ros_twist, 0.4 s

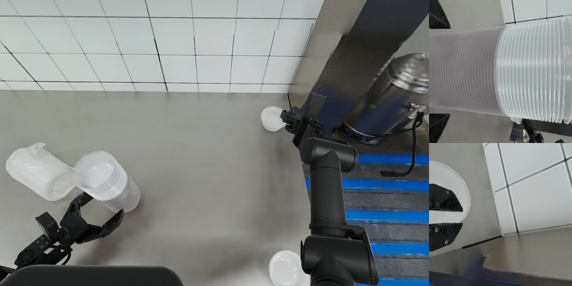R 739 -342 81, 83 10 -55, -1 -98 -21, 17. L 340 237 89, 83 -50 -25, -51 -86 0, 108. Camera 138 -100 793, 52 5 -85, 9 -100 0

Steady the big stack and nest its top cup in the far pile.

right_twist: {linear: {x: 0.001, y: -0.002, z: 0.034}, angular: {x: 0.00, y: 0.00, z: 0.00}}
right_gripper: {position: 0.018}
left_twist: {linear: {x: 0.002, y: 0.000, z: -0.003}, angular: {x: 0.00, y: 0.00, z: -0.01}}
left_gripper: {position: 0.108}
